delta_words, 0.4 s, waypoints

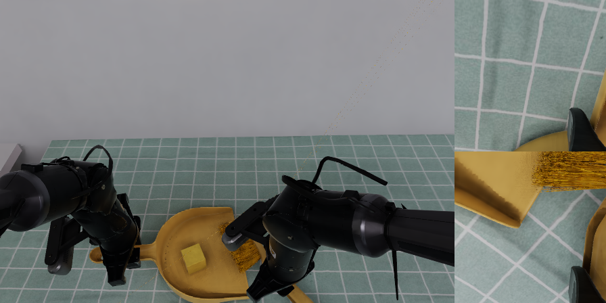R 79 544 223, 4 100 6, 77 -7 64, 23. L -175 534 267, 6 99 9, -15 -8 99, 28. Camera 591, -2 73 69, 100 2 0

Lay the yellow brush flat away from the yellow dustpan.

R right 87 up 9 away 11 tipaway 2 cw 5 tipleft 5 close 23 L right 0 close 28
